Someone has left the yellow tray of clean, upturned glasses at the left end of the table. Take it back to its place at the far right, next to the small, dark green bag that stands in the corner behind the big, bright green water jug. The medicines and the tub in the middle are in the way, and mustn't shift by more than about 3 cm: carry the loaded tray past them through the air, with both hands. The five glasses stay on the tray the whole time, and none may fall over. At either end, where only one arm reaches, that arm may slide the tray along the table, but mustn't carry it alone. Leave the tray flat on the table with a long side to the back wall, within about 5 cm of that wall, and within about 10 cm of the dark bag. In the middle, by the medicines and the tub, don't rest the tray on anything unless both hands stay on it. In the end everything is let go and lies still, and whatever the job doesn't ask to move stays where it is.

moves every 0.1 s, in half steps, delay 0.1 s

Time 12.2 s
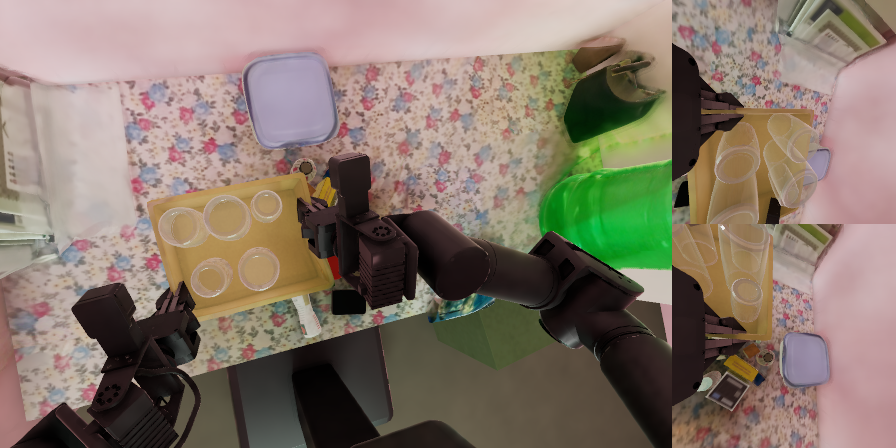C575 R523651265471585544594518527006e621609221 L473653231507585553595478523005e467609128

R579504516500506498494 L572496524500506500495e482506521
R579506514 L572498522500508498495
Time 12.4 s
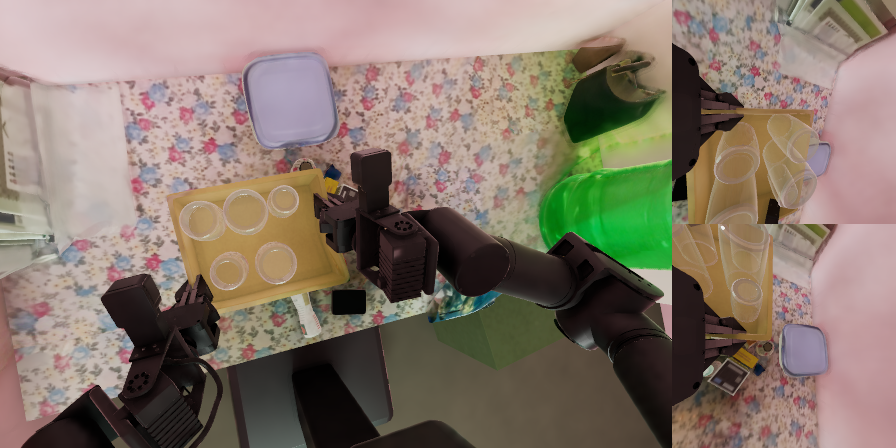C575 R530650267472585544595518526006e628607220 L479653234507585553595478522005e468611129

R579506516500506498494 L572498524500508498495
R579506516500506498494 L572498524500506498495
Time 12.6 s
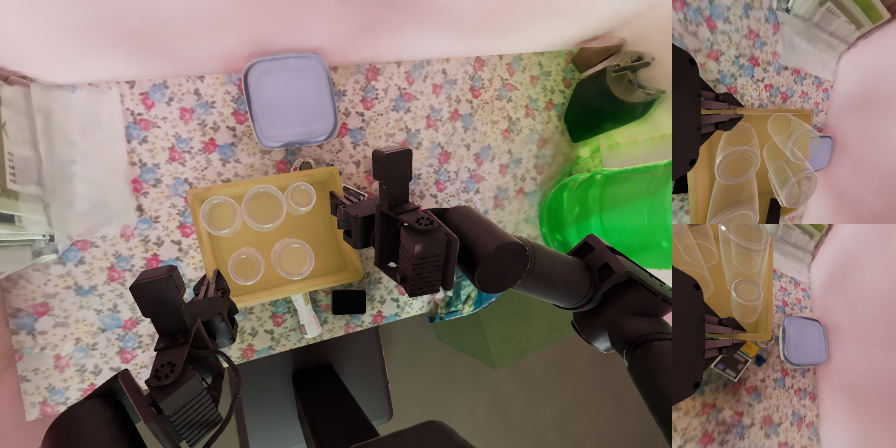C575 R537651268472585544595518525006e634605219 L486653236508585552595478520005e467612132

R579504516500506498494 L572498524502506498495e501514532
R581504517500506496494 L572498524502506498495e497512532
